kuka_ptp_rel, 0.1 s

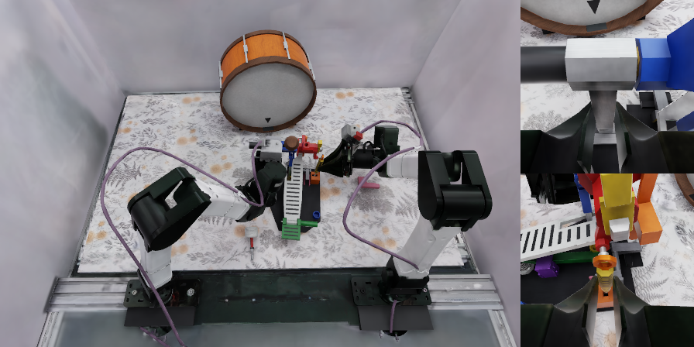R joints -1 106 49 13 -77 -37, 355 -151 89, 17 97 -17, 98 -19 -11, 14. L joints -52 110 51 39 -45 -15, 375 10 89, 96 -9 -25, -9 -100 -1, 18. Camera -126 23 853, 51 2 -86, 0 -100 -2

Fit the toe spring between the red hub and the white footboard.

R: PTP_REL {A1 0.30, A2 -0.31, A3 0.63, A4 -2.46, A5 0.85, A6 -1.65}
R: GRIP(0.0)
L: GRIP(0.0)
